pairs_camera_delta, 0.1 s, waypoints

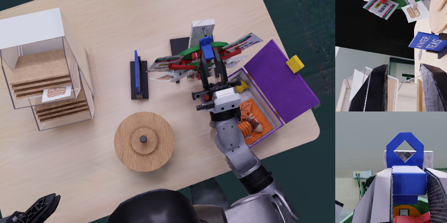R 80 -112 770, -23 -95 -20, 97 -25 5, 18. L -224 177 781, 70 -70 15, 12 32 94, 19. Camera 968, 0 -20 -98

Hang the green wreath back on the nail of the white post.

R: position x=-3 y=+2 z=-3 rotation rx=+0.8 ry=-0.7 rz=+0.1 grip=-14 | L: position x=+0 y=+1 z=+0 rotation rx=+0.0 ry=+0.1 rz=-0.1 grip=+1
